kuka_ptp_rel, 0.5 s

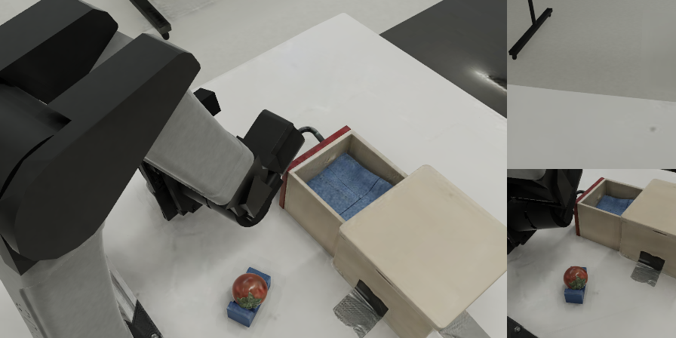R joints 19 98 33 -5 -67 -68, 200 219 27, -18 91 -36, 98 19 -1, 50. Camera 65 -168 585, 35 47 -81, 81 -59 0

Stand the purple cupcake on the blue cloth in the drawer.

PTP_REL {A1 10.44, A2 -3.68, A3 8.18, A4 -13.53, A5 21.97, A6 4.83}
GRIP(40.0)
